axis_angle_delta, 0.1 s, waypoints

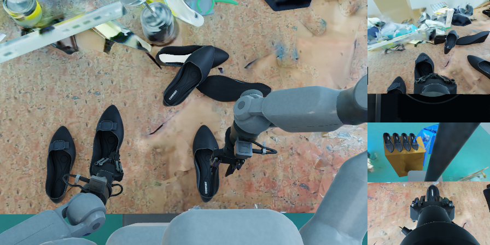R 223 -96 122, -41 20 -89, 9 98 17, 43. L 295 222 99, 68 -14 -72, -29 -95 -9, 6. Camera 118 15 1388, 20 0 -98, -1 -100 0

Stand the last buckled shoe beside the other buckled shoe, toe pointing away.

right position: 0.0 0.0 0.0; rotation: 0.29 0.94 -0.17 0.3; gripper: 4.4
left position: -3.4 3.7 0.1; rotation: 0.40 0.55 0.73 6.8; gripper: 0.0
